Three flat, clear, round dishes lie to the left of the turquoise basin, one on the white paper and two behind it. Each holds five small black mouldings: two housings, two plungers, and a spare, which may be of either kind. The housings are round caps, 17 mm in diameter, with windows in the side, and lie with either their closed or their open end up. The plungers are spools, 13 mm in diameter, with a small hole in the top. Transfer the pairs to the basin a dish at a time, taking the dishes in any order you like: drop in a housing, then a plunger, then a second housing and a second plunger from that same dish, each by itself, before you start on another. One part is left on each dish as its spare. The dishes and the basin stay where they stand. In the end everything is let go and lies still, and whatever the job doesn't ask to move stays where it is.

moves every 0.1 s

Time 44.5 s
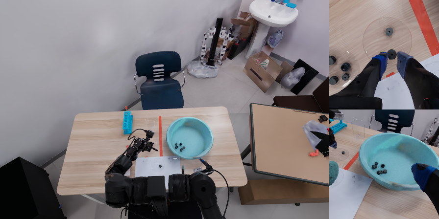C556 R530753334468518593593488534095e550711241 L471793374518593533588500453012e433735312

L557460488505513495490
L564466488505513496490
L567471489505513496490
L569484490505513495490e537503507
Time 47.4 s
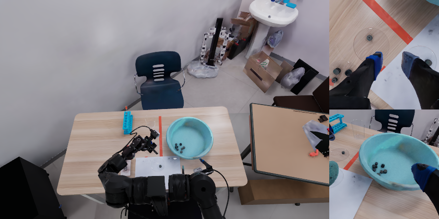C556 R530753334468518593593488534095e550711241 L474780369531590530570500428024e424730312

L435515506497498503500
L432519506497497504500
L433524506497497503500
L435527506497497503500
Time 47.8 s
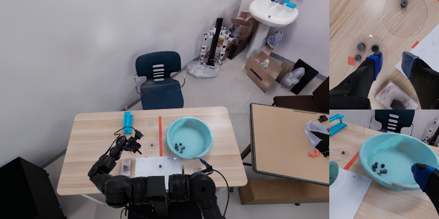C556 R530753334468518593593488534095e550711241 L449788371528592527571500429024e416726308

L447529504496497504500
L460529504497497504500
L480524503
L495521500
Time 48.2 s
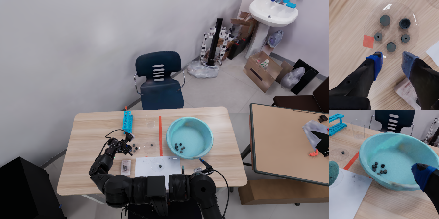C556 R530753334468518593593488534095e550711241 L434798371523594525573501432024e416726309

L501511499
L500504500
hold
hold
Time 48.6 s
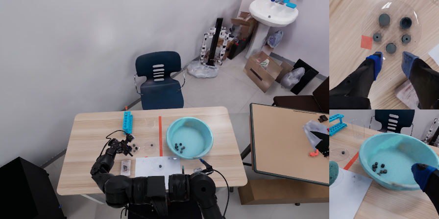C556 R530753334468518593593488534095e550711241 L434800371523594525574500432024e418726310

hold
hold
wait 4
L500505500
L500510500
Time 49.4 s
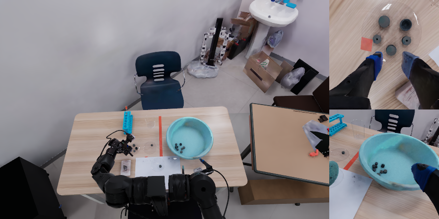C556 R530753334468518593593488534095e550711241 L435801371523594525573501432024e418727310

L500513499
L499512499
L499509499
L499507500
